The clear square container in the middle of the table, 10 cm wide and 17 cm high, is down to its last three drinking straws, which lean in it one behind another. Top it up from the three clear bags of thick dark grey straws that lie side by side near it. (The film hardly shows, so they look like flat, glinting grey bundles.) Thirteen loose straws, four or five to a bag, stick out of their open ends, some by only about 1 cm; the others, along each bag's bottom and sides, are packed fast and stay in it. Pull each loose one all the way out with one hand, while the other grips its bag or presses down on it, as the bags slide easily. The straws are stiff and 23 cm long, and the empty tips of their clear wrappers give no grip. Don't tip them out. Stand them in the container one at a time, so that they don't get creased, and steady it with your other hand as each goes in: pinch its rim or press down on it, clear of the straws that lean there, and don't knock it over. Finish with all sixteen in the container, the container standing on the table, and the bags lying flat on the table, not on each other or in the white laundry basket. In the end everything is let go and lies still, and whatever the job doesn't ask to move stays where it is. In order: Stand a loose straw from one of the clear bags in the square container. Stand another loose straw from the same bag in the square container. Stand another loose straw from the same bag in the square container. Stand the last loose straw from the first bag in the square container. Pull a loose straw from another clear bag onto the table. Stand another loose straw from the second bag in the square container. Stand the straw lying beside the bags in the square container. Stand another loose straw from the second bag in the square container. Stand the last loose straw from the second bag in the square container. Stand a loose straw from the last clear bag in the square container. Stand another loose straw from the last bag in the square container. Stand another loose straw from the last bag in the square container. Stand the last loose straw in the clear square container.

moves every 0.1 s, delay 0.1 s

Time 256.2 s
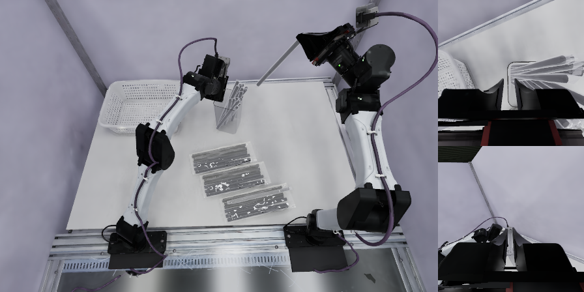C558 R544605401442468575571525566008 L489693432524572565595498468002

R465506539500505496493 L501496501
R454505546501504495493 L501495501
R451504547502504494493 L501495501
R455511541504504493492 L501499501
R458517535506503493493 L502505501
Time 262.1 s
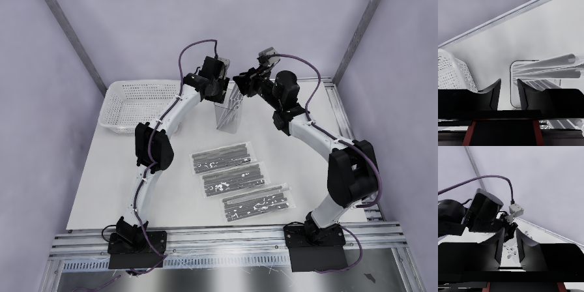C558 R509648410442496581578523558026 L488696432522572565595501468040

R526538470452527510500 L505454498510501494500
R527550468450529510500 L505429497515501492500
R534556461450530510500 L508423470513506494500
R539555455453531510500 L512424445510511497500
R542558449454531510500 L516441420503515501500
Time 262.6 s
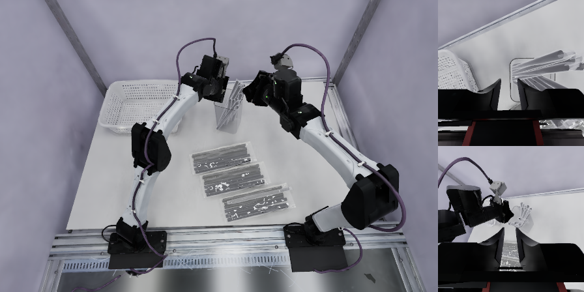C558 R517661396465537586584553511026 L488685423526570567593501463040

R543560444455531511500 L521457412499517504500
R542564442455531511500 L518477409495518507500
R542568439454531510500 L511492407491517511500
R544573438453531509500 L506497406489516512500
R545575436452531509500 L505494405489516512500
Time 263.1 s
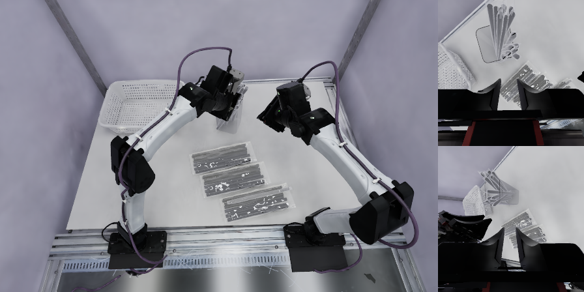C558 R528676379482569570573557463026 L497679393533576556583505444040

R542575433452530510500 L503492404490515512500
R539572431453529511500 L501492404490515512500
R535574431454528511500 L498501405489515513500
R532575431455527511500 L496510408488515514500
R527574436459524511500 L494529416487516516500
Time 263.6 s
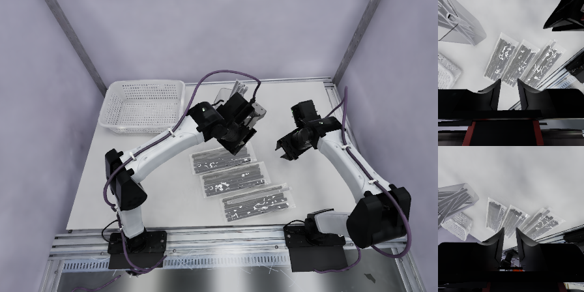C558 R546704357491596527542528414026 L504682354532588534563507423040

R523571442462521511500 L494542423487518516500
R515556455471515509500 L494557437487519515500
R508542467478510507500 L496565447487520513500
R501523480488505504500 L502565460489520509500
R499513487493502503500 L508565467490521507500
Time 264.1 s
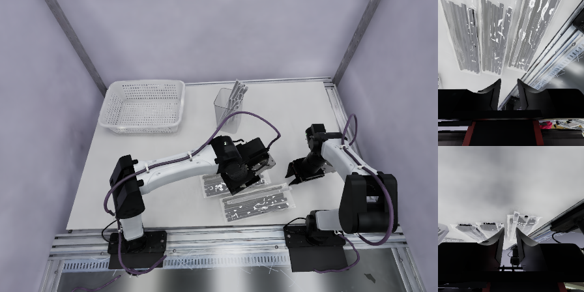C558 R552720346486599502525506403026 L501703332517597515544506410040

R499509488494502502500 L511553475492517504500
R500508487493502501500 L511539480494514502500
R500508485492501501500 L509519488496509499500
R501508484492501501500 L508506492498505498500
R501507485492501501500 L505502494498503499500
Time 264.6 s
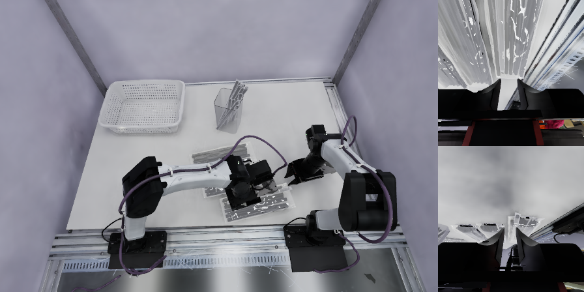C558 R551722346485599502524506403026 L503718327515599507531502405040

R501504488494501501500 L502502494498503500500
R500501492496500500500 L501502494498502500500
R499500495 L500502494498502501500
R499500497 L499502494
L499502495
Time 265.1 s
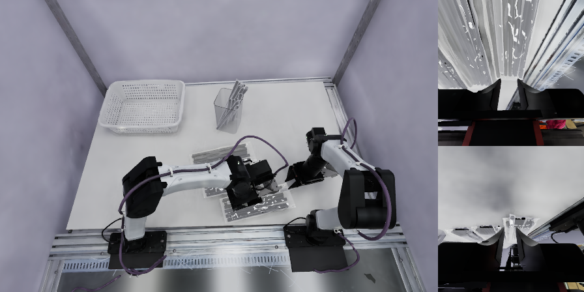C558 R552723343484599498523502403026 L504718326516599506529501404040

L498501497
L498500499
L498499500
L498499500
L498499500
hold
